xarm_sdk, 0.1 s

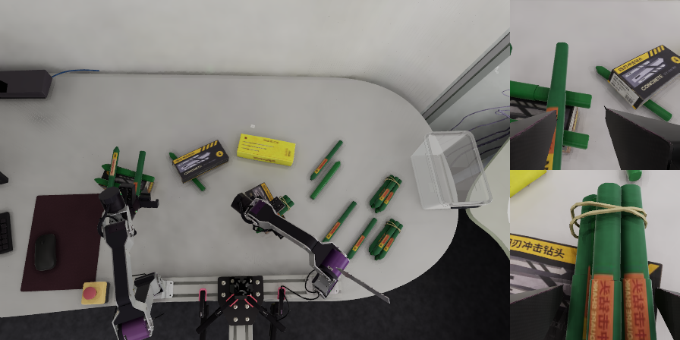R 249 -115 99, 26 -32 -91, -78 -63 0, 76. L 319 339 192, 73 -4 -68, -7 -100 -1, 40. Camera -7 14 1301, 33 -6 -94, -2 -100 5
right.set_servo_cartesian([249.3, -114.7, 98.6, -179.8, -24.0, -51.4])
right.set_gripper_position(721)
left.set_servo_cartesian([319.2, 339.4, 191.8, -179.4, -46.9, -4.2])
left.set_gripper_position(382)

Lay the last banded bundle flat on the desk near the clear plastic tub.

right.set_servo_cartesian([249.2, -114.7, 98.5, -179.8, -24.0, -51.4])
right.set_gripper_position(724)
left.set_servo_cartesian([330.3, 353.6, 189.4, -179.5, -37.8, -4.6])
left.set_gripper_position(380)
